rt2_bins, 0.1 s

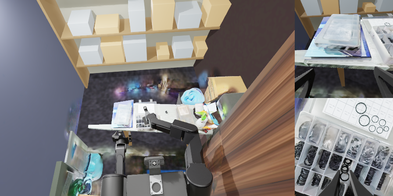R 539 5 54, 36 12 -92, 33 -94 0, 15. L 440 216 60, 92 -2 -39, -3 -100 -1, 99. Camera -86 23 1335, 55 -2 -83, -8 -100 -3

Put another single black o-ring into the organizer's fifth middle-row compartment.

0 128 128 128 128 128 128 226 128 128 128 128 128 128 3
